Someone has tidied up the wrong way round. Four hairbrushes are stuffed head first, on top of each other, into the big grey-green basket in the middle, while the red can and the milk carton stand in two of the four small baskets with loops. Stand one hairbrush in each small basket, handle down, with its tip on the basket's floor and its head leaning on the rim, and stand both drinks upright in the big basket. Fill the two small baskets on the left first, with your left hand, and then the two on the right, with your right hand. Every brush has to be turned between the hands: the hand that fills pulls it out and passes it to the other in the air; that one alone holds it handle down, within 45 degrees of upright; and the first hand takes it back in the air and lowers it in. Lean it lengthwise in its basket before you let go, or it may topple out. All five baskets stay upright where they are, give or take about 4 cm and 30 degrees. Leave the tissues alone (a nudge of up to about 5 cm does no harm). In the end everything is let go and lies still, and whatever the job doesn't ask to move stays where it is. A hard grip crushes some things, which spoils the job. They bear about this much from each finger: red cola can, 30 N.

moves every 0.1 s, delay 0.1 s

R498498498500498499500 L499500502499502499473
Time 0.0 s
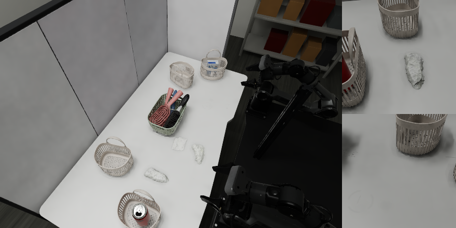C552 R587676448421548538539491592100 L522663309419546536544508589100

R496496497500497498500 L498499505497503498473
R491492493500492496500 L496498512494507496486
R486487490500488495500 L494497517491511495500
R479480487501484494500 L491495524489515493500
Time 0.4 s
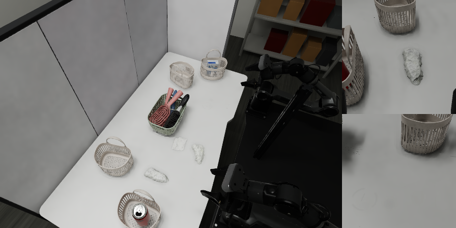C552 R585675446421552533533491594100 L521664311423552537549512586074

R473476485501481493500 L488494529488518492500
R466473485501479494500 L485494532489519492500
R463472487501479496500 L483496533490520493500
R472479492500485498500 L488496525494514496500
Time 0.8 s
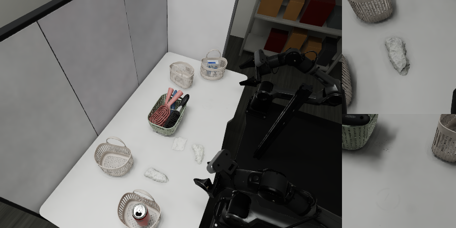C552 R576667441420559514509488599100 L517664320437566541567518572074

R471481495500486499500 L485499517495510496500
R466481495500485499500 L481501511495507495500
R468482496500486500500 L482502509495507496500
R465483496500485501500 L480504497496502496500
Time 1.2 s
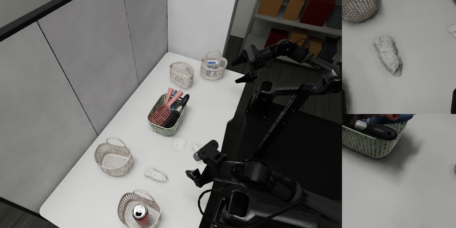C552 R567662439421561501493489599100 L511665324444572541574520565074

R461484496499485501500 L478506486496497496500
R462485496499485501500 L477507481496495496500
R461487498499487502500 L476505478498495496500
R460489498499486503500 L474504474500493496500
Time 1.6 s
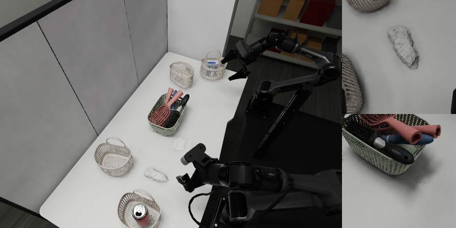C552 R556658438422561488477490597100 L504668318445577534570520568074

R458490498499486504500 L472503471500492497500
R470492499500490503500 L481501482501495498500
R473494499500493503500 L479502484502496498500
R473496499499493503500 L473504482503496497500
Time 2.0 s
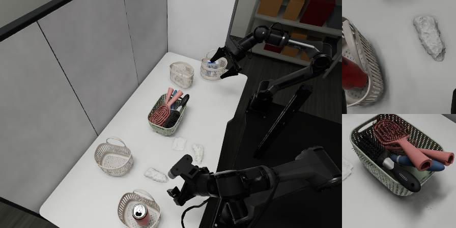C552 R545656438423559477465490593100 L497669309445579528565518574074

R470497500499493503500 L466505478504495496500
R477497501499494503500 L473503484503496498500
R483497501499496502500 L472505484503495498500
R486499501499497502500 L468510482503495497500
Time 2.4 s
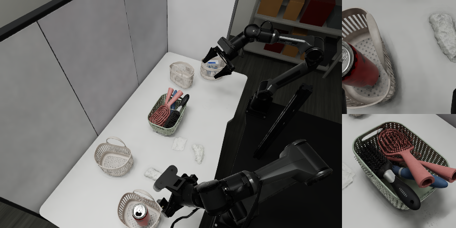C552 R538656438424558471459491591100 L488672303449581528562512578074

R487498500500498502500 L464511479503495497500
R489499500 L470509483503496498500
R492498501 L475510485502496498500
R494498501 L479509487502497499500
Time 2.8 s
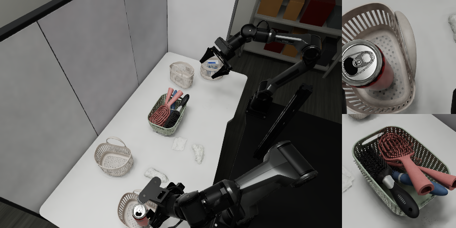C552 R535656438424557470457491590100 L479677297452583528559507581074

R495498501 L480509488502497499500
R496499501 L483507489502497500500
R496499501 L485505491502497500500
R496499501 L487504493
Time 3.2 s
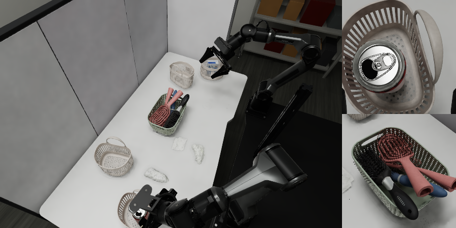C552 R535656438424557470457490590100 L475680294453584527557504582074

R497499501 L489503494
R498499501 L490503495501498500500
L490503495
L490503495
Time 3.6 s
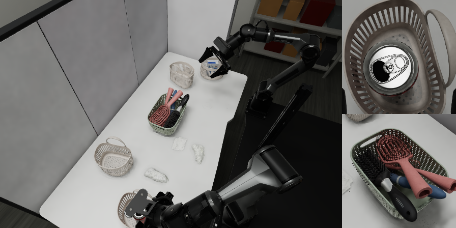C552 R534656438423557470458491590100 L473682292454584527556504583074

L491503495501499500500
L493501497
L495499498
L496498499
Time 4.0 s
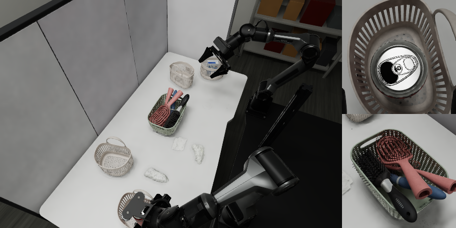C552 R534656438423557470457491590100 L472683291455585527555503583074

L496498499
L496498500
L496499500
L497499500
L498499500
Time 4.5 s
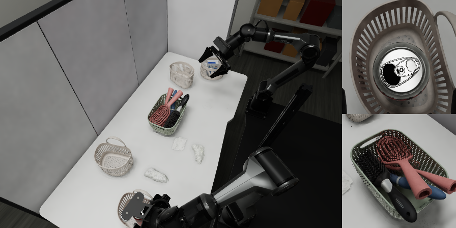C552 R534656438423557470457491590100 L471683291454584528555503584074

hold
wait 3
L499505501
L497510502
L494520504
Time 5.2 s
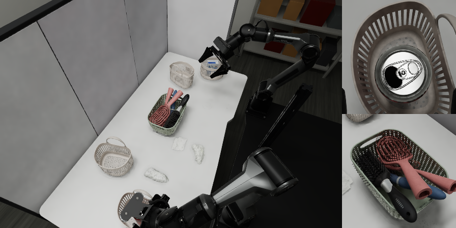C552 R534656438423557470457491590100 L470683290453584527554503584074

L493530507500500498500
L492534510
L492534510
L492530509
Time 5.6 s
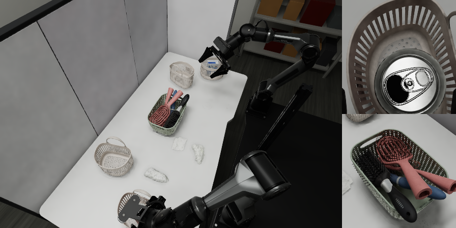C552 R534656438423557470457491590100 L467693292454585527554502584074

L493526509
L495519507
L498514506
L500508505
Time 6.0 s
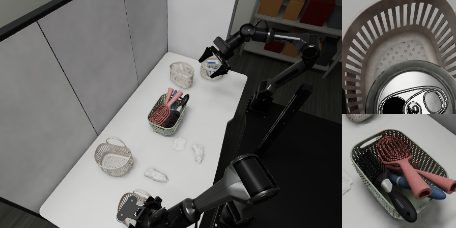C552 R534656438423557470457491590100 L464699293454584527553503584074

L502505505
L503503504500501499495
L503503504500501499495
L504503504500501499490
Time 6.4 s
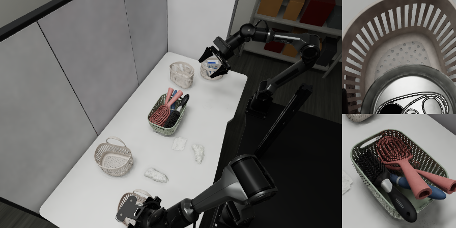C552 R534656438423557470457491590100 L464700294453584527553503584069

L504503504500501499490
L503503503500501499490
L501501502500501499490
L501500501500500500490
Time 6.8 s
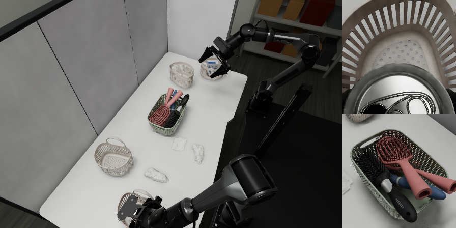C552 R534656438423557470457491590100 L464701294454585527554502584055

L501500500500500500490
L501500500500500500495
L501500500500500500495
L500496501500500500495
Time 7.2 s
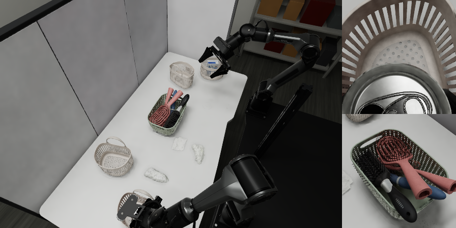C552 R534656438423557470457491590100 L464701294454585527554502584054

L500492500500500500505
L499479501
L498467501
L497451502
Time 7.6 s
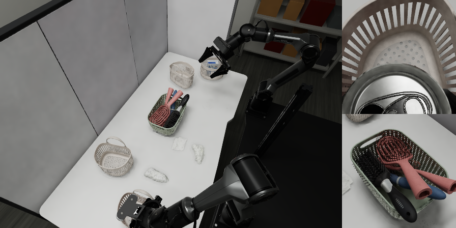C552 R534656438423557470457491590100 L464697294454585526554503584054

L498442502
L495437503
L493436503
L482444506
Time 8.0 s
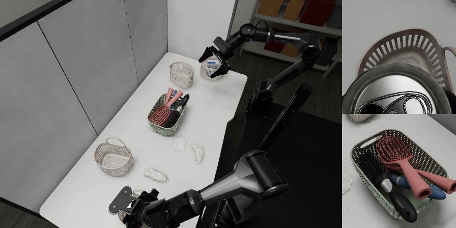C552 R534656438423557470457491590100 L462680295453584527554503584054

L473452509499499500500
L465470512
L461485512
L461493512
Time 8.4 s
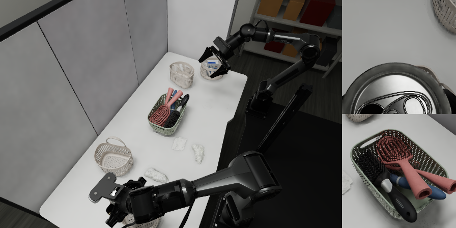C552 R534656438423557470457491590100 L452666299452584526554504584054

L462500514
L463505516500499500500
L465509517
L467515518
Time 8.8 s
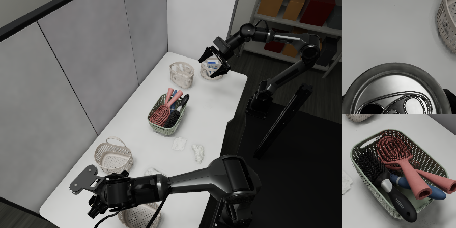C552 R534656438423557470457491590100 L438668305455585527555503584054

L467518518
L468521518
L477513511
L479514511500499502500
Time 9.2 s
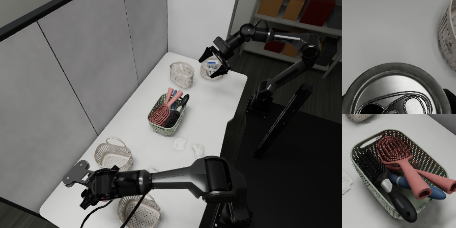C552 R534656438423557470457491590100 L431675311455585527555502584054

L478518514
L475523518
L477529517
L481529513
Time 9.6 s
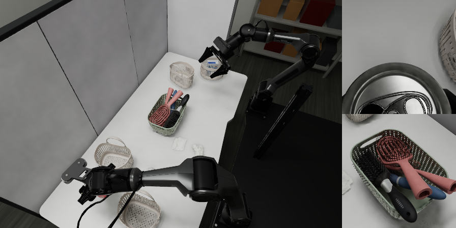C552 R534656438423557470457491590100 L424685318456586527555502583054

L484525509
L489517505
L493515502
L495513501
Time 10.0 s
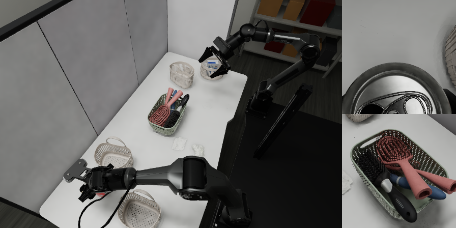C552 R534656438423557470457491590100 L421693320455585526555503584054

L495513501501500501500
L495511501
L496508501
L496506500
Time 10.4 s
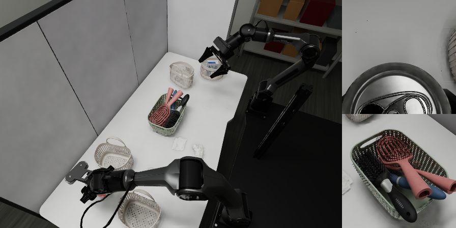C552 R534656438423557470457491590100 L421698321456585527555502584054

L497505500
L497506500
L497506500
L497504500
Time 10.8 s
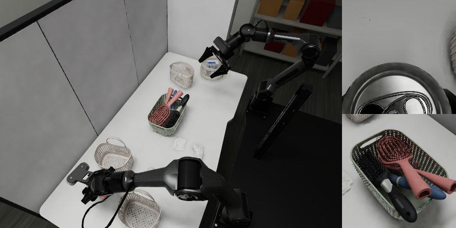C552 R534656438423557470457491590100 L421700321455585527555502584054

L497501500
L497499500
L497498500
L497498500
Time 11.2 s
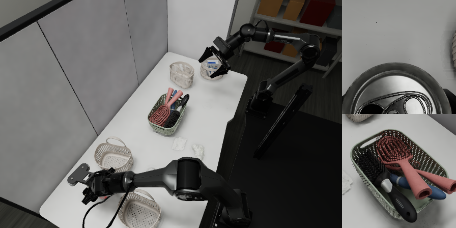C552 R534656438423557470457491590100 L421701321455585527555502584054

L498499500
L498499500
L498499500
hold
